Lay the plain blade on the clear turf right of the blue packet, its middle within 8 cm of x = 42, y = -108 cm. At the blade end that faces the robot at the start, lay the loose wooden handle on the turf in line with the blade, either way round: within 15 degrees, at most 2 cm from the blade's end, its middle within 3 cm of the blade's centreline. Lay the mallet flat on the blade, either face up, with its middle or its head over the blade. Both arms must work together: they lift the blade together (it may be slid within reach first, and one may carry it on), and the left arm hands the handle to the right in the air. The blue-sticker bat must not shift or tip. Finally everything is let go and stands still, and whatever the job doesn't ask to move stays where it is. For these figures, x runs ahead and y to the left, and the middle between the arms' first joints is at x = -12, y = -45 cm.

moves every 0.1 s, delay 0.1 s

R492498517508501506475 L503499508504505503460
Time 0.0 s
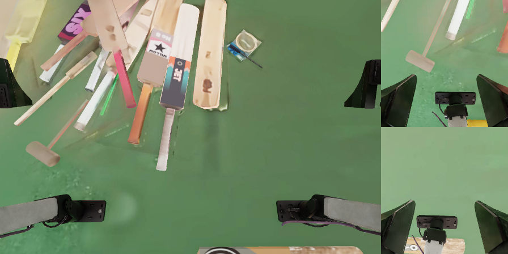C571 R611608308498590544600502501087 L389606308499587549600501501087

R484495535516502513475 L506497516508509506460
R471500549522503524485 L519500522512519511474
R460502556526504533500 L533501523516528515500
R450507555525502541500 L546502522519535518500
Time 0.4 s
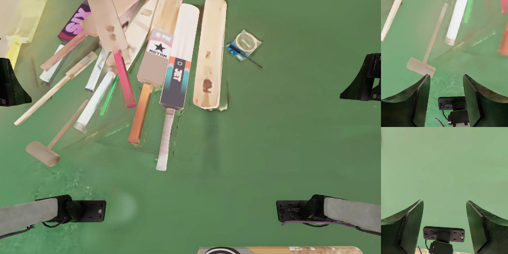C571 R609611315492586550600509499063 L391608312500586550600503494047

R445505553525501545500 L552500522521538519500
R442505552522498548500 L556500525524539519500
R441504551519495549500 L558502528525538519500
R441505550515491549500 L562503530528537518500
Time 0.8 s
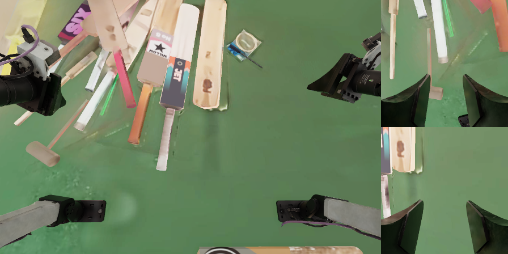C571 R595626329462568562586551497063 L413615316512579559584523452047

R440510549510487549500 L566500532531537517500
R439520544502483547500 L570500532533535516500
R440523538497480546500 L572498531535534515500
R442524535492479542500 L575499530537532513500
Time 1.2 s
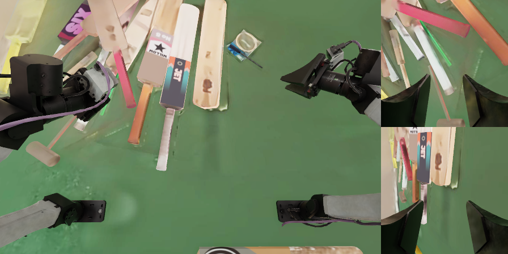C571 R579640344433544560555584500063 L435624321527571566553546429047

R444528532488478539500 L577501531537530512500
R452525528487480532500 L578507531536527511500
R460518527489483526500 L578510530536524511500
R474502517494488517500 L576511527536522510500
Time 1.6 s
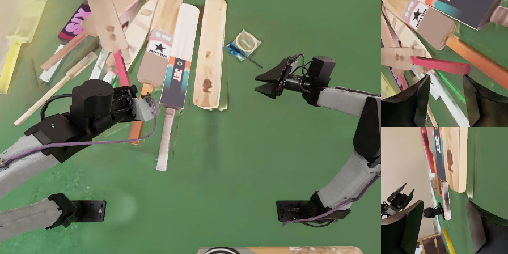C571 R564660355413526542522597487063 L459634325542558570519570431047

R484494510497491511500 L575511525536520509500
R491488502500493507500 L573515523535518508500
R494489501502495505500 L571519520533517509500
R494493498501495504500 L563525516527515509500
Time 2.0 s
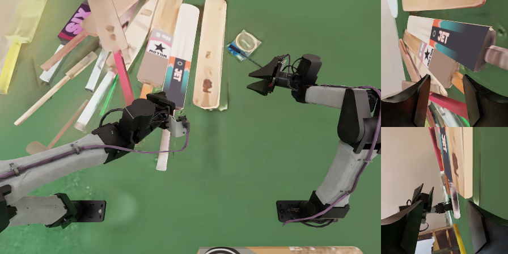C571 R560661359409519537513598483063 L482650330552547571492586449047

R495496498500495503500 L556527513523513509500
R495498497500495503500 L543512513518509505500
R495498497500495502500 L534497512515505502500
R495498497500496502500 L523482511512502498500
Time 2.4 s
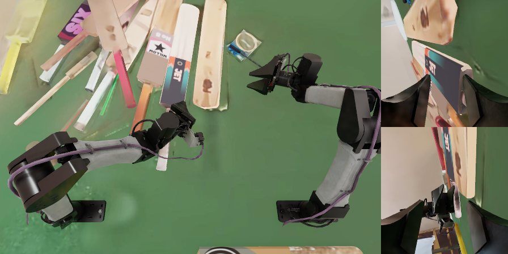C571 R559660359408517535512598484063 L496668331556547569472588462047

R496497498 L517478509509501496500
R498498499 L512481507507500496500
L509485506506500497500
L509486505505500497500
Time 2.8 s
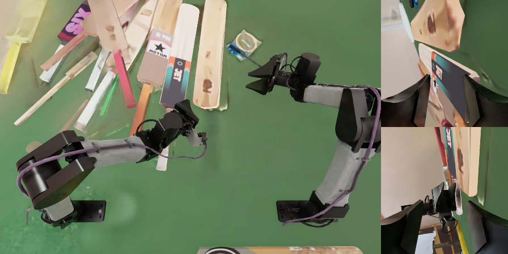C571 R558660358407516533511598484063 L498667332557544570472590466047

L509486505505500497500
L508489504504500498500
L505493502503500499500
L502498501
